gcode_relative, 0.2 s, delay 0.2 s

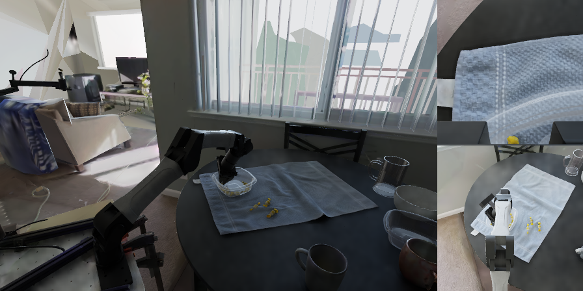R 487 193 21, -3 56 -83, 93 -28 -23, 14. Camera 7 -527 587, 50 77 -40, 84 -54 0

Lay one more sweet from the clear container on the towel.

G91 G1 X-1.2 Y0.4 Z-0.5 A0.0 B0.4 C0.0 S4.6
